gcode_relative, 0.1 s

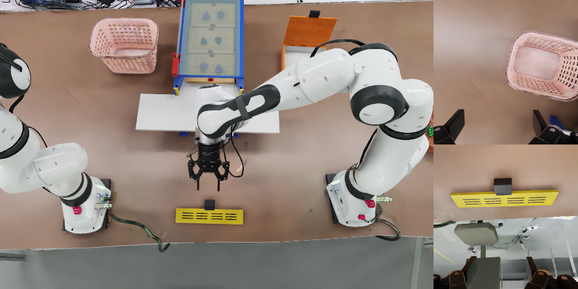R -29 34 191, -75 5 -66, -7 -100 0, 66. L 595 550 453, -2 -2 -100, 19 -98 1, 87. Camera -304 -4 1267, 38 1 -93, -2 -100 -1

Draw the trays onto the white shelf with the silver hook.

T1 G91 G1 X0.0 Y0.0 Z0.0 A0.0 B0.0 C0.0 S65.7
T2 G91 G1 X0.3 Y-1.9 Z-3.8 A1.5 B-0.2 C0.8 S87.4
